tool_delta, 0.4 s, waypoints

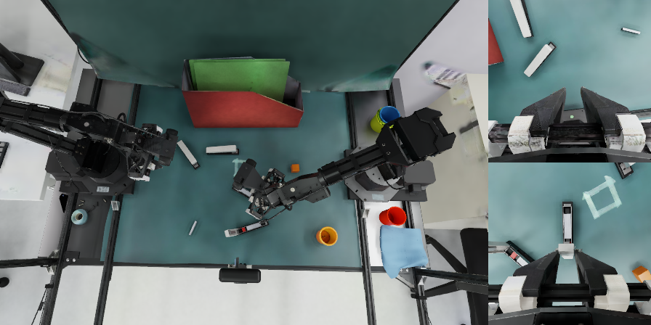R 51 874 170, -30 94 18, 50 -1 87, 20. L -235 772 244, 24 97 -4, -16 0 -99, 20. Camera 975, 1 95 30, 100 -1 0

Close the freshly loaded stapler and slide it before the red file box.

R518501528500463502480 L500500500500500500499
